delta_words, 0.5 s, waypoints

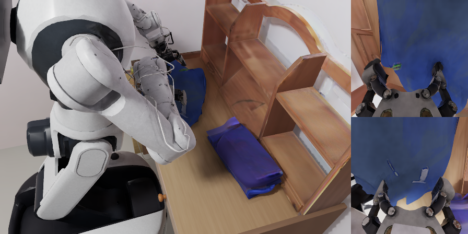R -14 782 858, 30 90 33, 95 -28 -11, 120. L -10 769 1058, 44 84 -31, -90 41 -15, 120. Camera 833, 0 71 70, 100 0 0

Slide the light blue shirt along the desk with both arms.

R right 12 down 5 away 5 ccw 1 tipright 1 open 1 L right 10 down 8 near 1 ccw 1
